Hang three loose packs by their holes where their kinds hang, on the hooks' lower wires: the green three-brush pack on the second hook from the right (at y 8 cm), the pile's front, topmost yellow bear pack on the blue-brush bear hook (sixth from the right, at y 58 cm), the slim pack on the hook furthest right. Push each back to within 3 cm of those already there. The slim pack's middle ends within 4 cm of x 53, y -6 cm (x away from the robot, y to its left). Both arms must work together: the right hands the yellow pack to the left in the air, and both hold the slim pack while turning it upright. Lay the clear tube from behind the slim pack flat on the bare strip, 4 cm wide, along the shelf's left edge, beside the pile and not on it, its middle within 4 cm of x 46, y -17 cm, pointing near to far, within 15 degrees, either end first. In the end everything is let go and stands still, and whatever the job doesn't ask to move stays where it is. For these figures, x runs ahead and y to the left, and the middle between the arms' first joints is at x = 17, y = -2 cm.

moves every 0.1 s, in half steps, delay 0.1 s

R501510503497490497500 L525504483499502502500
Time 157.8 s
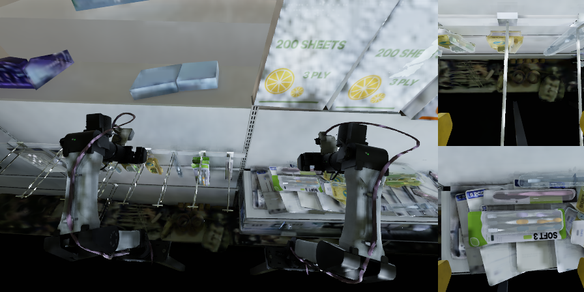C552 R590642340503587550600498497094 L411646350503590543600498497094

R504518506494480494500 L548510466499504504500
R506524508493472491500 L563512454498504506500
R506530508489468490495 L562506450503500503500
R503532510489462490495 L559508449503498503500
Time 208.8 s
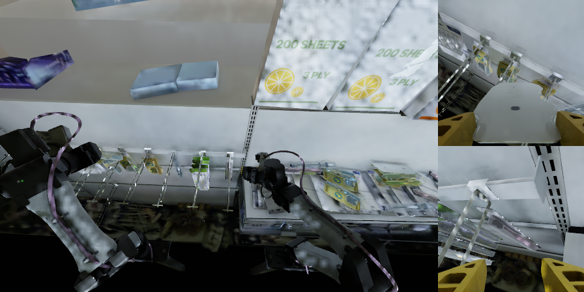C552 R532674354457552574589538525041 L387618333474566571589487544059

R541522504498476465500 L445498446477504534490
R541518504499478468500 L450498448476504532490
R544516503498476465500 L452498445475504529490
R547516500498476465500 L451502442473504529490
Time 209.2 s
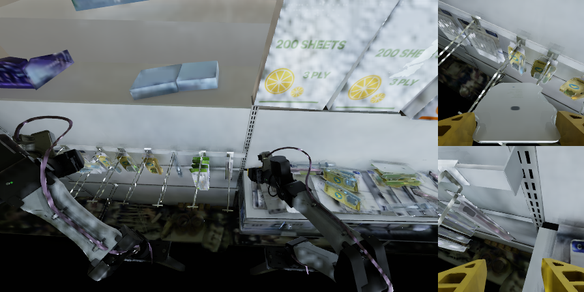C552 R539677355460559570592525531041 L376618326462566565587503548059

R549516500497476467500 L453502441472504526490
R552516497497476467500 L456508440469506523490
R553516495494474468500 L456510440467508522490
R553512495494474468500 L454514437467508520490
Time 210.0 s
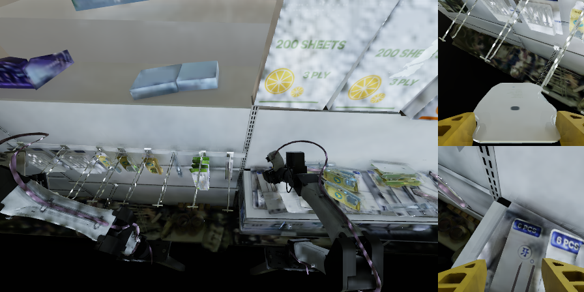C552 R558681356469573561588497548041 L356620307444570543581536546059

R536506487492476480500 L477540469475518498490
R541504487492474480500 L474554472477520492490
R553502489492474476500 L462570463475518487490
R538502490493478483500 L473558474481516487490
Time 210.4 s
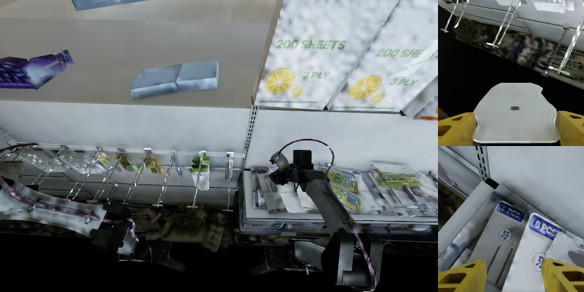C552 R565682355473578556582488556041 L350625300444575537582543537059

R535504485491476482505 L478560484484520486490
R542504483491474482505 L483564488486522485490
R554500485491472478500 L481580489487522478490
R557500484491470478500 L484592497489524471490
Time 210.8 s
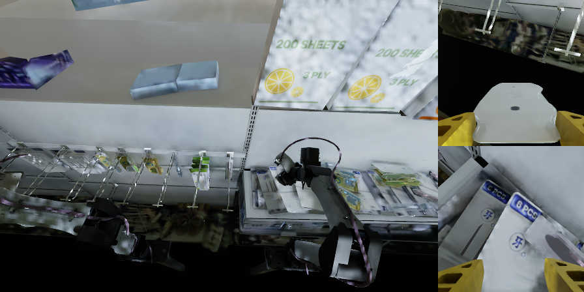C552 R574682354477583552573479565045 L343636296454582533588539526059

R553500483489468477500 L490596505490526469490
R553502483487468476500 L497594509492526468490
R555502483487468476500 L509592516495526466490
R557502484486468474500 L516592521496524464490
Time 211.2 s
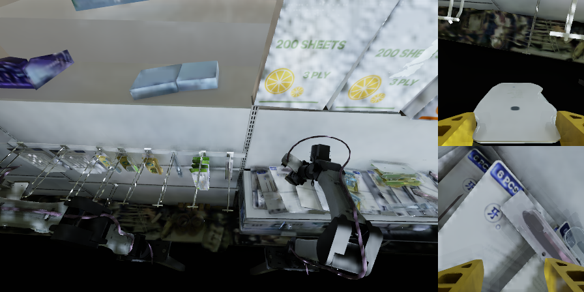C552 R584682353481586547561473574045 L339651296469590532595527516059

R557502484485470476500 L523586525498524465490
R556502486484470473500 L528584529498524463490
R557504488482470472500 L532586530499524461490
R555506490482474474500 L534580529499522461490
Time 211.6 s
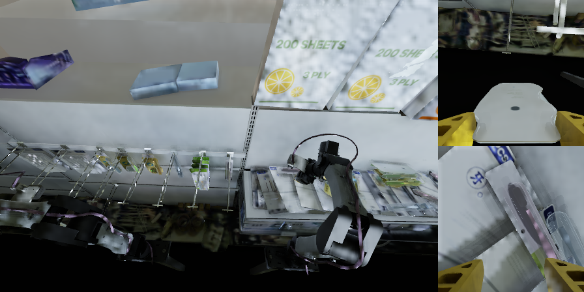C552 R592681353486589542548469582045 L339664299484593532599515506059

R563506497481472470500 L533554520500516470490
R571506502478470467500 L530526511501510479490
R573508511479470463500 L528506504503506486490
R566510513479472465500 L529502502502506488490
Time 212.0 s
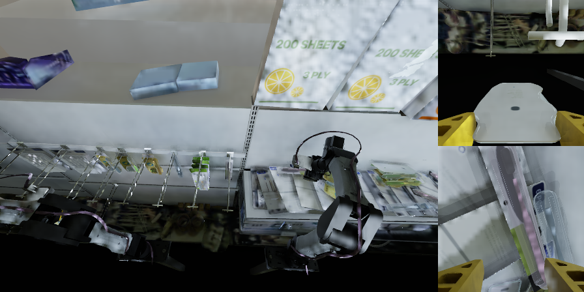C552 R602680356494593536532467589045 L339674302497595531600503499059

R552510510479476469500 L529502502502506488490
R543508509482482474500 L531502503503504486490
R534506506484486479500 L529502502503504486490
R527508503485490484500 L525502502502502488490
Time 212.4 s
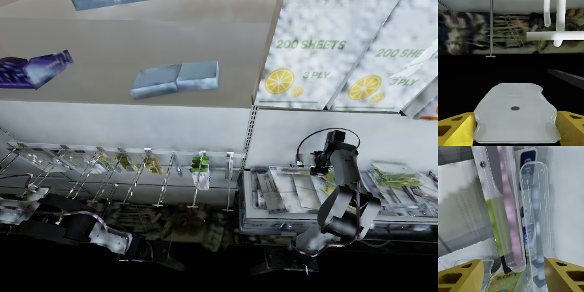C552 R611680361506595532514468594045 L339674303497595531600504497059

R520508503486492486500 L519502500501502492490
R516508502487494489500 L511502500
R515510499489494490500 L506500500
R514508503488494492500
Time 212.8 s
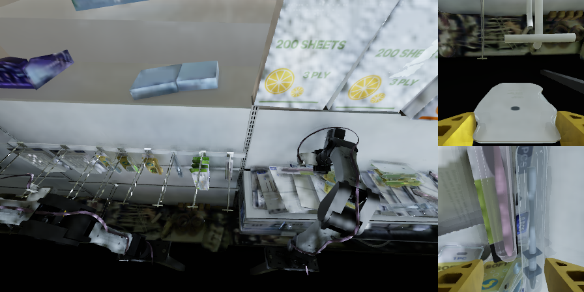C552 R615681363513595529507470595045 L343674303502595532600499496058

R513508505488494492500
R508508503489496494500
R501510496491498497500
R498508493492498499500
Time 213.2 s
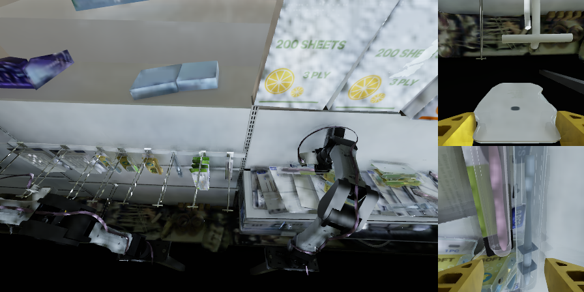C552 R617681364517595527504472596045 L343674303503595532600498496058

R496508492492498499500
R496508492491498501500
R496508492493500502500
R498508495493500502500
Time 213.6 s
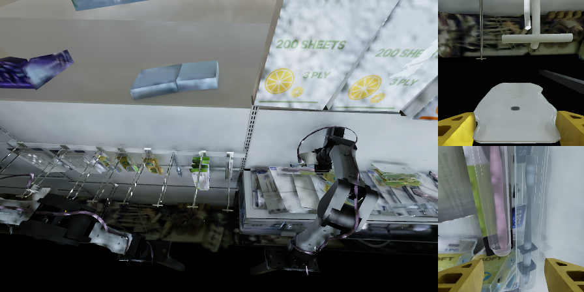C552 R617681364517595527503472596045 L343674303503595532600498496058

R498506495
R498504495
hold
hold
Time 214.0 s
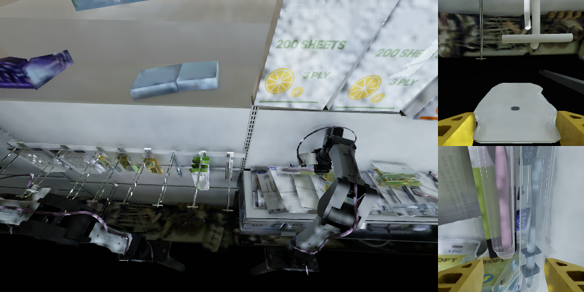C552 R617682364516596524503475597045 L343674303503595532600498496058

hold
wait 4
R499514502 L511512512
R497530503 L521526524
R497546503501500503500 L526528535
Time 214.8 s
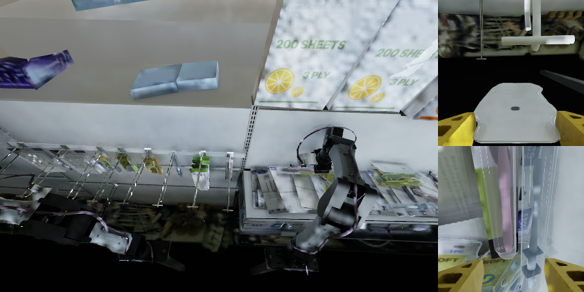C552 R617682364516596524503475597045 L344675304503595532600498495058

R495554502 L516520538
R497550503 L500506536501494504490
R498548506 L494500536501494504490
R500546506 L492498535501494504490
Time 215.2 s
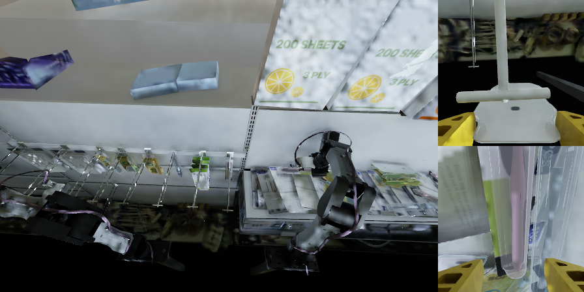C552 R616689363516596523503477597045 L348679310505595532600497493058

R499544508 L494496536499494502490
R500544506 L494498536499494502490
R498544506 L491498537499494502490
R497534503 L487498538499494502490
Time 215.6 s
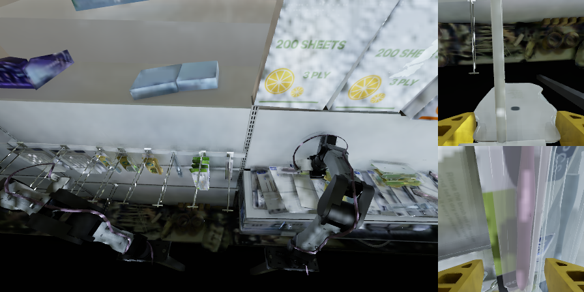C552 R616694363516596524503476597045 L349679317505594532600497493058

R497524503 L484500539499494502490
R497516501 L481506540497494501490
R496514501 L483512543497494501490
R496516499 L483512553497494503490
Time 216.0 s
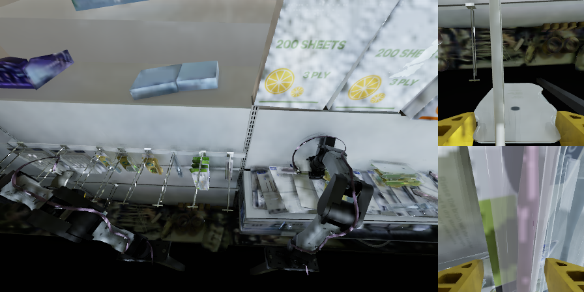C552 R616696364516596524502475597045 L350679323505594533600497493058

R495516496 L484508562497494503490
R495514496 L485506578499494504490
R496508499 L485506584501492503490
R498506499 L485506573499492502490
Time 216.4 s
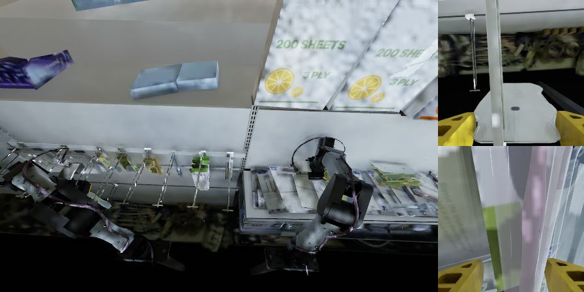C552 R616697363516596524502475597045 L350680332505594533600497492058

R498506499 L485506573499490502490
R498504499 L485506579501490503490
L485506571501492503490
L485506578501492503490
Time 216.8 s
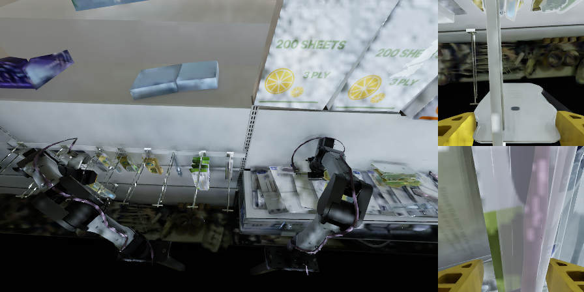C552 R616698363516596524503475597045 L351681347505594534600497493058

L486506580501492503490
L486506576501492503490
L487508572501492503490
L485508565501492503490
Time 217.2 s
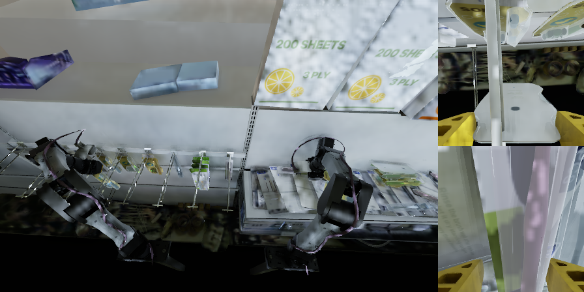C552 R616698363516596524503475597045 L352681359505593535600497493058

L484506556501492503490
L484506550501494503490
L485506541501494503490
L484506539501494504490
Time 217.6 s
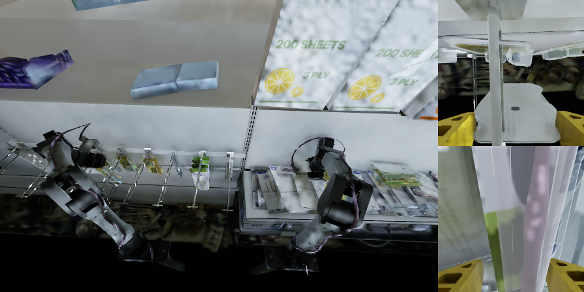C552 R616698363516596524503475597045 L352682367505593537600497494058

L484508533499494504490
L483508530
L484508526
L483508524
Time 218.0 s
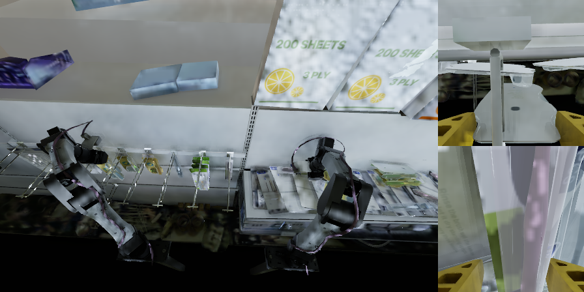C552 R616698363516596524503475597045 L352682372505593537600497495058

L484508522
L484508520499496504490
L485510512
L485510507
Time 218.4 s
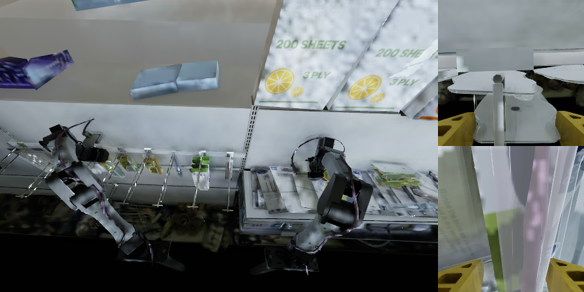C552 R616698363515596524503475597045 L352682374505593538600497495058

L483508507
L483508507
L483508507
L483508507
L485508505
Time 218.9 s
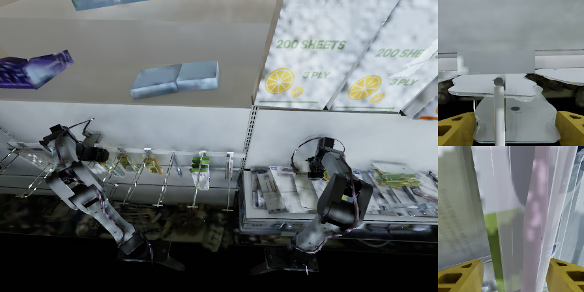C552 R616698363515596524503475597045 L352682375504593538600497495058

L489508502
L491508501
L494508500
L496508499
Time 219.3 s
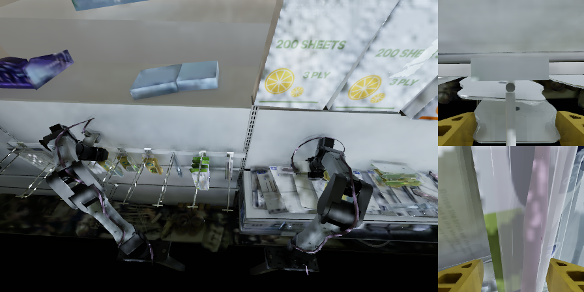C552 R616698363515596524503475597045 L351682375503593538600498496058

L499506497
L499506497
L499506497
L501506498
L501506498
L501506498
L501506498
L501506498
L501504498
L501504498
L501504498
R500500500500500500460 L501504498498500499526
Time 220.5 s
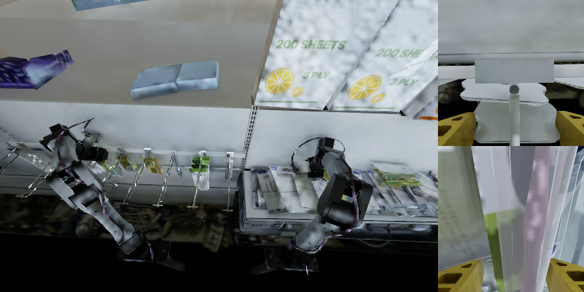C552 R616698363515596524503475597045 L350682376502593538600499496058

R500500500500500500460 L501504498498500499526
R500500500500500500466 L503502499499500497519
R500500500500500500466 L504486499
R500500500500500500466 L506476500506502500500
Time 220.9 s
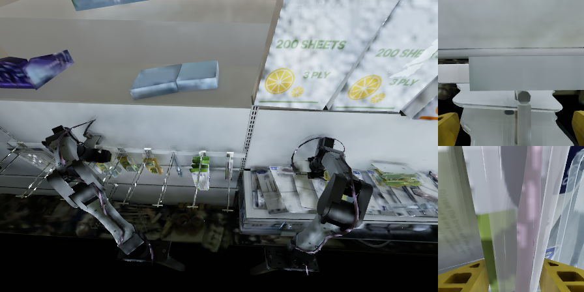C552 R616698363515596524503475597035 L350686375503594534600498497083

L506476502506502502500
L506476502506502502500
L506476502506502502500
L504476501508502503500
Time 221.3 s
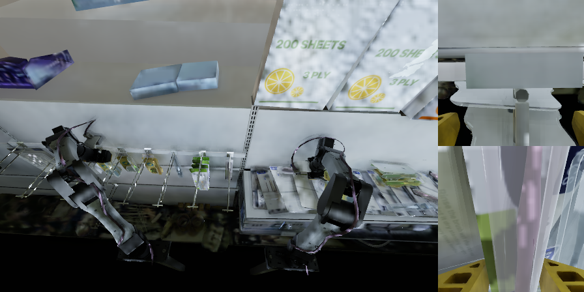C552 R616698363515596524503475597035 L350686375503594534600498497083

L503478503506502502500
L501486503
hold
L499504502
